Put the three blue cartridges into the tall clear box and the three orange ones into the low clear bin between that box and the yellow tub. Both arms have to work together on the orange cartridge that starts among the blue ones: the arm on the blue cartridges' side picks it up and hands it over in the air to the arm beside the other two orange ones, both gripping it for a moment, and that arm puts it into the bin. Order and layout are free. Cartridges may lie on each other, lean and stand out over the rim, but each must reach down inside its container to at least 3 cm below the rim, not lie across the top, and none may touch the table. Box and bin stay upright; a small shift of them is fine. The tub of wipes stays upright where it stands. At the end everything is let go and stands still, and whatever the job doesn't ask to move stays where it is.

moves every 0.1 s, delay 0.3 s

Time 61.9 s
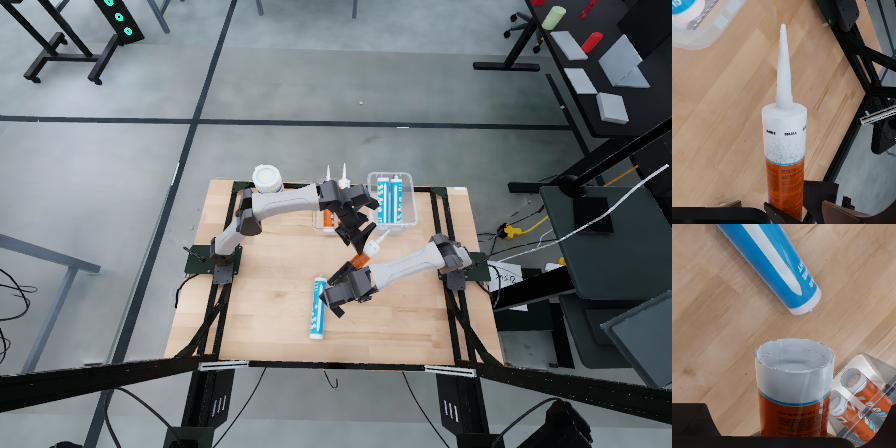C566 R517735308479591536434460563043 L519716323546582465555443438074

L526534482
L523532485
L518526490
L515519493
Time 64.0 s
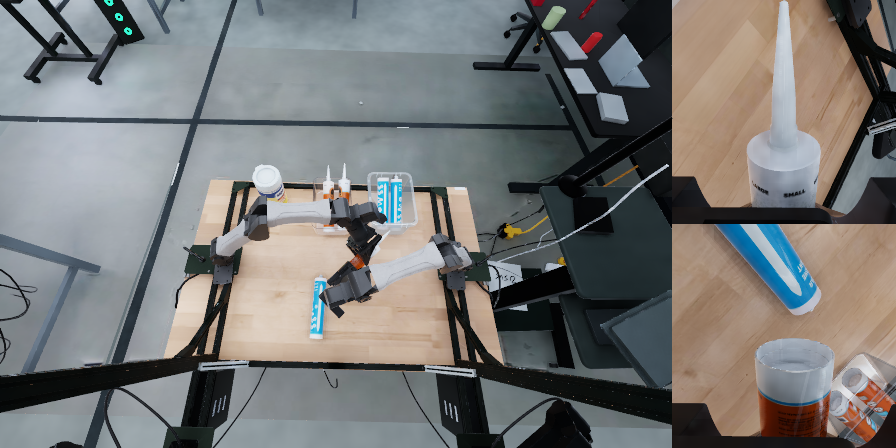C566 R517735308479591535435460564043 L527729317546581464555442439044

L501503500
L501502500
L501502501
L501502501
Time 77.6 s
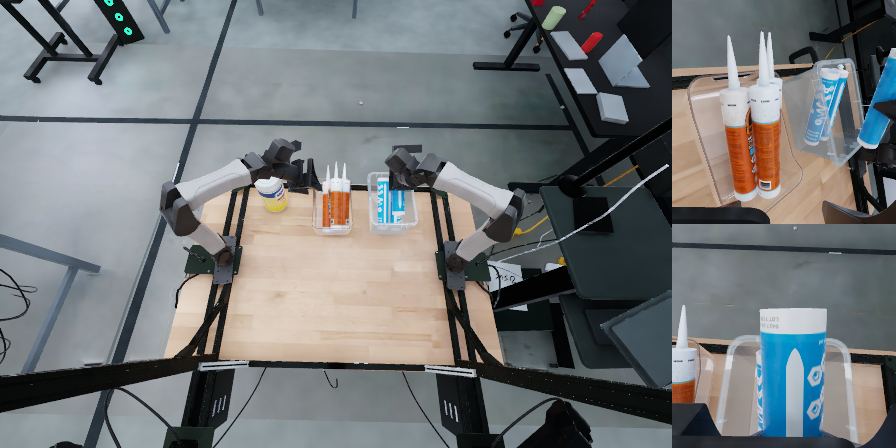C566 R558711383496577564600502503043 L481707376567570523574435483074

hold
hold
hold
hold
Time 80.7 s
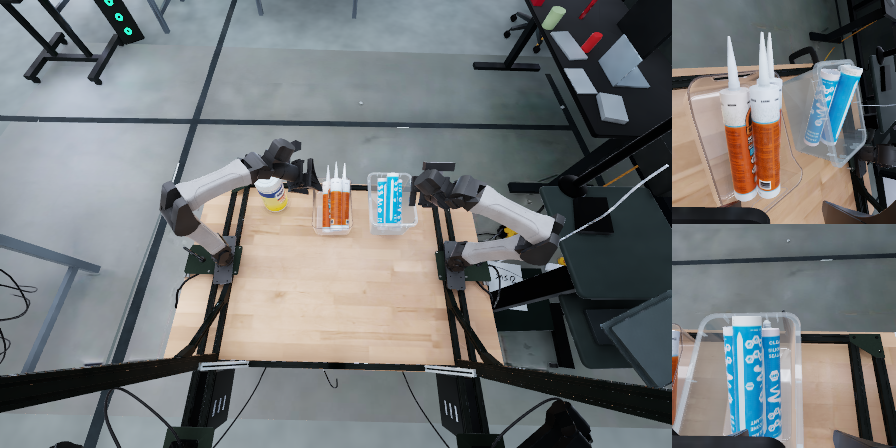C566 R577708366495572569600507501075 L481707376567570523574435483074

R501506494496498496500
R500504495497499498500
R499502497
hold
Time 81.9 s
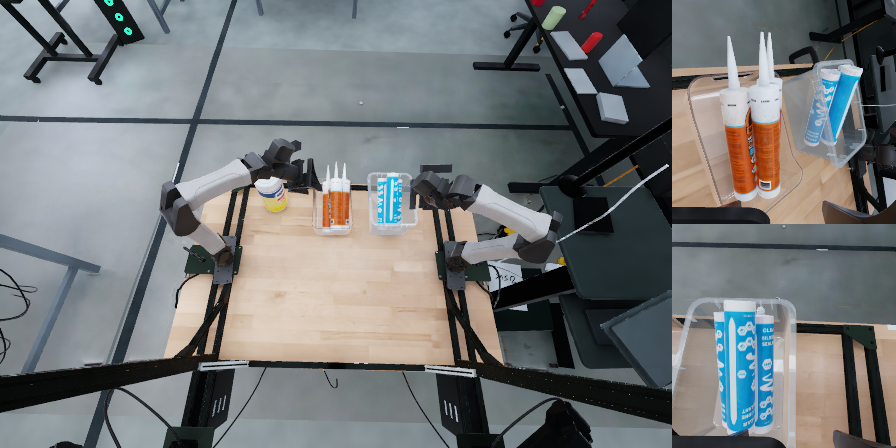C566 R578711364498576565600501502075 L481707376567570523574435483074

hold
hold
hold
hold
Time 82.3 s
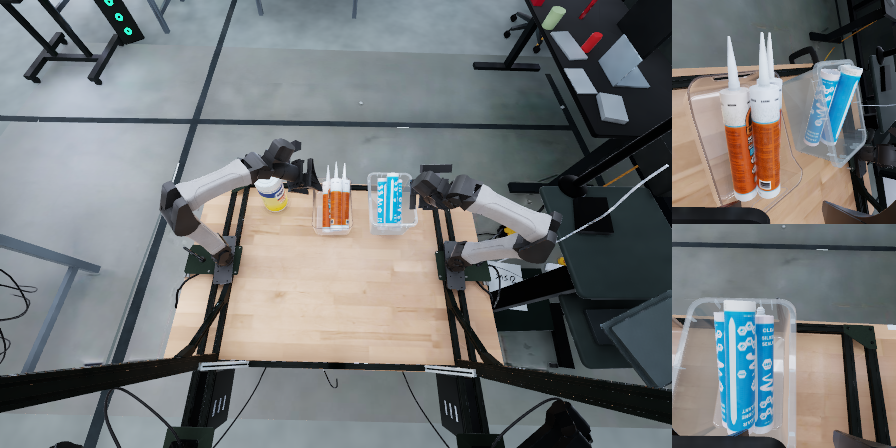C566 R578711364498576565600501502075 L481707376567570523574435483074

hold
hold
hold
hold
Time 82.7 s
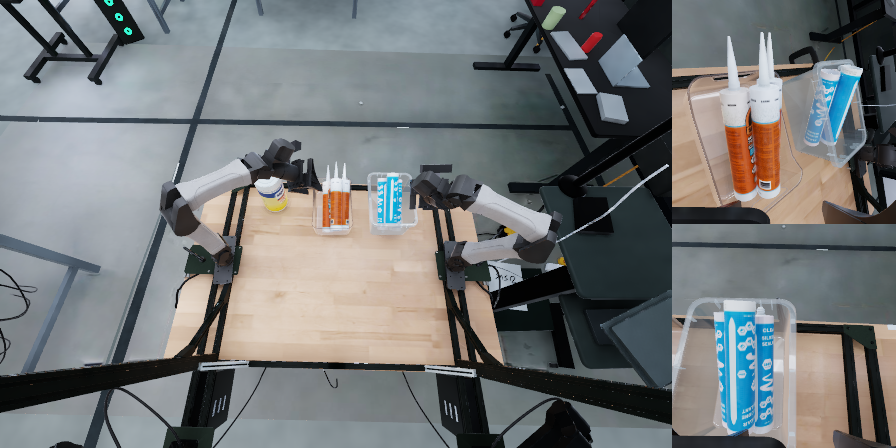C566 R578711364498576565600501502075 L481707376567570523574435483074

done
